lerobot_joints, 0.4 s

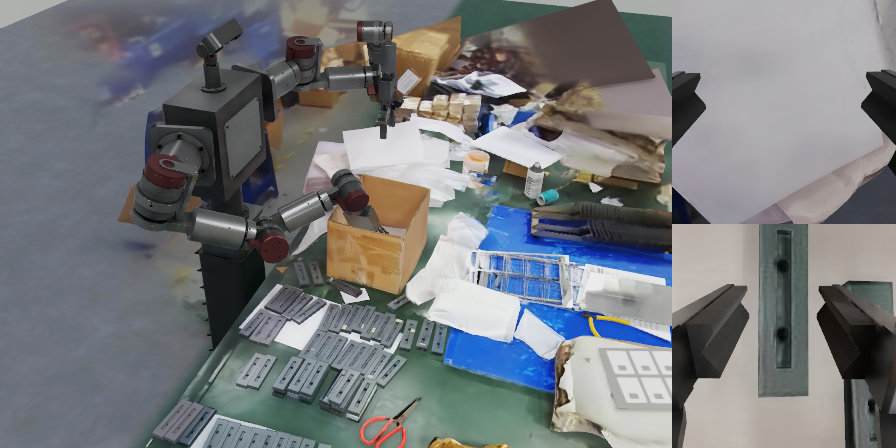R joints 158 -108 -104 -41 24 83 -44, 400 96 49, 16 44 -88, 99 -9 13, 40. L joints 8 38 -53 -109 -102 130 -75, 323 464 244, 4 0 -100, -1 -100 0, 82. Camera 865 -1536 1285, -28 78 -56, 94 34 0
{"right_j1.pos": 158.2, "right_j2.pos": -108.1, "right_j3.pos": -103.9, "right_j4.pos": -41.2, "right_j5.pos": 23.8, "right_j6.pos": 82.9, "right_j7.pos": -44.1, "right_grip.pos": 49, "left_j1.pos": 8.0, "left_j2.pos": 38.5, "left_j3.pos": -52.6, "left_j4.pos": -109.0, "left_j5.pos": -101.5, "left_j6.pos": 130.1, "left_j7.pos": -75.3, "left_grip.pos": 99}

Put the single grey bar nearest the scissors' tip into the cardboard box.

{"right_j1.pos": 157.7, "right_j2.pos": -107.2, "right_j3.pos": -103.2, "right_j4.pos": -47.6, "right_j5.pos": 24.2, "right_j6.pos": 87.0, "right_j7.pos": -43.1, "right_grip.pos": 50, "left_j1.pos": 8.2, "left_j2.pos": 38.0, "left_j3.pos": -52.8, "left_j4.pos": -108.9, "left_j5.pos": -101.4, "left_j6.pos": 130.2, "left_j7.pos": -74.7, "left_grip.pos": 99}
